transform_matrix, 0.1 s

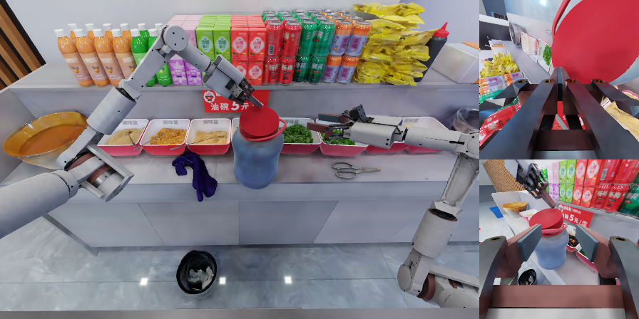R 601 -223 1145, 67 68 -30, 71 -70 0, 54. L 721 -63 1134, 23 -70 -67, -22 63 -74, 0. Base. Head 0 46. Camera 115 -1 1484, 70 0 -71, -1 -100 0
right matrix: 0.207 0.712 0.672 0.601 0.215 -0.703 0.678 -0.223 0.954 0.004 -0.299 1.145; gripper: 0.054
left matrix: -0.947 -0.220 0.233 0.721 -0.320 0.634 -0.704 -0.063 0.007 -0.742 -0.671 1.134; gripper: 0.000
base: 0.000 0.000 0.000
head: 0.000 0.797

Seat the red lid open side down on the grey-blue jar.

right matrix: 0.206 0.711 0.672 0.601 0.215 -0.703 0.678 -0.223 0.954 0.005 -0.298 1.145
left matrix: -0.948 -0.216 0.234 0.724 -0.318 0.634 -0.705 -0.064 0.004 -0.742 -0.670 1.124
